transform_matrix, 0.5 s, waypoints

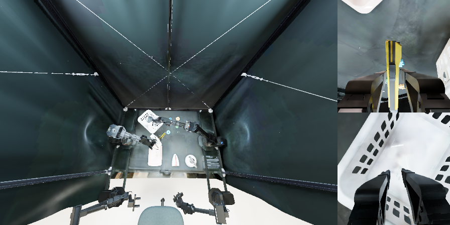R 171 179 115, 7 55 -83, 99 -13 0, 16. L 18 73 107, 41 -40 -82, 70 71 0, 20. Camera -241 1 1259, 45 -1 -89, 1 -100 2
right matrix: 0.111 0.991 0.071 0.171 0.822 -0.131 0.555 0.179 0.559 -0.003 -0.829 0.115; gripper: 0.016
left matrix: -0.585 0.701 0.407 0.018 0.574 0.713 -0.403 0.073 -0.572 -0.002 -0.820 0.107; gripper: 0.020

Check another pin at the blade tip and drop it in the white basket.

right matrix: -0.205 0.976 -0.079 0.186 0.821 0.215 0.528 0.120 0.532 0.043 -0.845 0.162
left matrix: -0.586 0.701 0.407 0.018 0.574 0.713 -0.403 0.073 -0.573 -0.003 -0.820 0.107; gripper: 0.000
